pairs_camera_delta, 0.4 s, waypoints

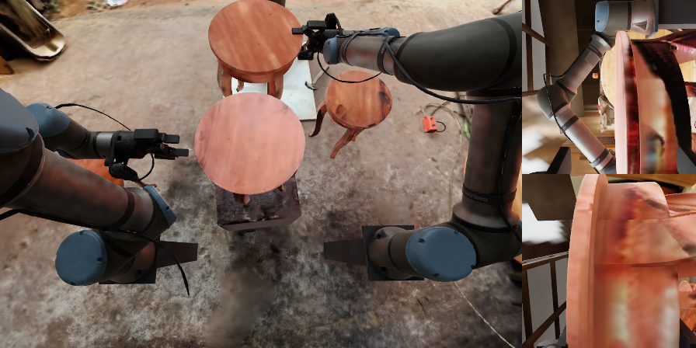R 99 -448 822, -99 5 -14, -12 31 94, 75. L -207 -74 658, 100 3 1, -2 29 96, 87. Camera 1428, 0 -29 -96

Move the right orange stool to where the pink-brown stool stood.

R: position x=-95 y=+39 z=+120 rotation rx=+0.2 ry=-1.3 rz=-0.5 grip=-41 | L: position x=+0 y=+0 z=+0 rotation rx=+0.0 ry=-0.1 rz=+0.0 grip=+1
